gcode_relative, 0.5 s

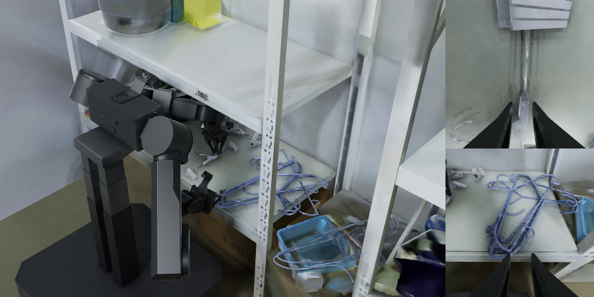R 194 -213 112, 91 2 -41, 2 -100 0, 23. L 462 63 28, -7 -17 -98, 7 -98 16, 23. Camera -833 -1286 1410, 57 57 -59, 71 -70 0

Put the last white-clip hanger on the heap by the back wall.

T1 G91 G1 X0.0 Y0.0 Z0.0 A0.0 B0.0 C0.0 S24.1
T2 G91 G1 X0.6 Y0.8 Z-10.1 A0.0 B0.0 C0.0 S23.5
